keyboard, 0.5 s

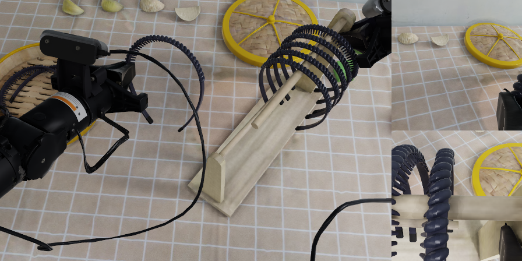R 250 559 512, -61 62 49, 61 -2 79, 11. L -104 523 409, 41 42 81, 91 -15 -38, 5. Camera 753, 0 86 50, 100 0 0

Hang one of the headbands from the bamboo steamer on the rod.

R> x5 L> d40 r15 s37 i10 e8 l1 x5
